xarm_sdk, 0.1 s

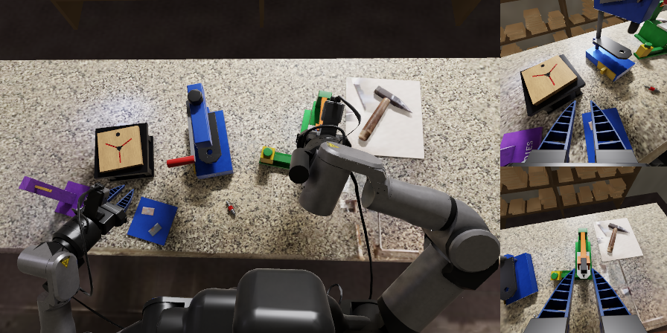R 470 -142 290, 63 -12 -76, -19 -98 0, 31. L 341 408 150, 74 -32 -59, -40 -92 -1, 27. Camera 147 1 1083, 28 5 -96, 2 -100 -4
right.set_servo_cartesian([469.7, -141.7, 289.6, -180.0, -40.2, -11.1])
right.set_gripper_position(258)
left.set_servo_cartesian([340.7, 408.1, 150.3, -179.3, -54.1, -24.3])
left.set_gripper_position(221)

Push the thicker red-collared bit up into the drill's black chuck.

right.set_servo_cartesian([469.6, -141.9, 289.6, -180.1, -40.2, -11.0])
right.set_gripper_position(267)
left.set_servo_cartesian([340.7, 408.0, 152.4, -175.8, -52.6, -28.7])
left.set_gripper_position(215)
